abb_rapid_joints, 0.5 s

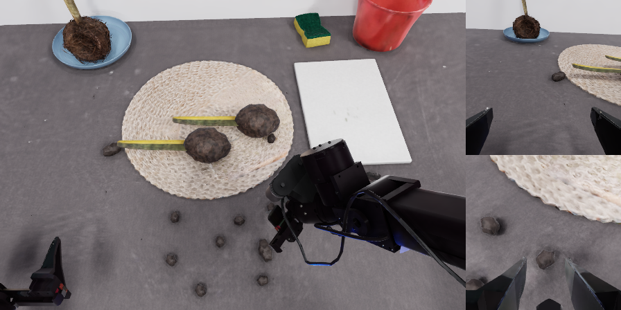R joints 28 97 48 -8 -11 -20, 324 -92 27, 36 43 -83, 77 -63 0, 35. L joints -1 2 0 -11 2 -3, 235 295 113, 97 -5 -24, -4 -100 6, 92. Camera 75 -4 602, 53 -1 -84, -3 -100 0
T_ROB_R: MoveAbsJ [28.2,96.7,48.4,-8.4,-11.1,-19.9], vmax, fine, tool0;
T_ROB_R: g_MoveTo 35.2;
T_ROB_L: MoveAbsJ [-0.6,1.8,0.0,-11.5,2.5,-2.7], vmax, fine, tool0;
T_ROB_L: g_MoveTo 91.5;

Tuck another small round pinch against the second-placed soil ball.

T_ROB_R: MoveAbsJ [28.6,99.3,48.1,-5.4,-10.9,-19.4], vmax, fine, tool0;
T_ROB_R: g_MoveTo 6.6;
